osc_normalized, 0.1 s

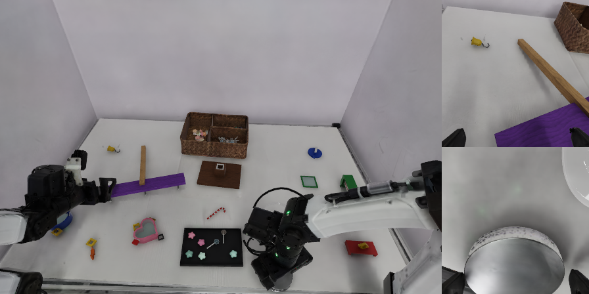R 105 -168 22, -1 -2 -100, 50 -86 1, 93. L 322 355 104, 87 -15 -47, -10 -98 15, 93. Camera -163 -11 691, 75 0 -67, 2 -100 2

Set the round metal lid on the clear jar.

[0.000, 0.000, 0.000, 0.000, 0.000, 0.000, -1.00, 0.000, 0.000, 0.000, 0.000, 0.000, 0.000, -1.00]
